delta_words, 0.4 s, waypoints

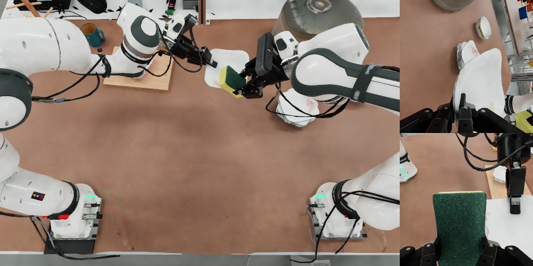R 115 671 427, -69 72 11, 16 0 99, 54. L 42 740 559, 82 55 -13, 48 -80 -35, 9. Camera 1032, -1 93 36, 100 1 0

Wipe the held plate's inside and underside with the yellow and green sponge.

R left 40 down 40 away 28 cw 1 tipleft 1 close 40 L left 2 up 1 near 1 tipaway 0 close 9
